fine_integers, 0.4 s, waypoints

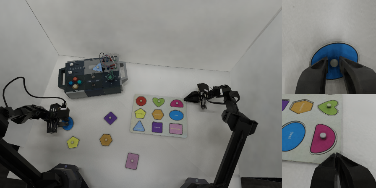R 500 -272 16, -7 85 -52, 100 8 -1, 0. L 299 393 17, 7 -35 -93, -99 -17 -1, 17. Camera 61 -32 934, 44 3 -90, 9 -100 1
50034,-27205,1638,-15207,-16447,-8518,0,29895,39331,1734,22040,-18624,4176,1715

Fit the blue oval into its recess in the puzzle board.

50030,-27204,1629,-15296,-16464,-8422,0,29419,39035,2466,21880,-18439,4076,0
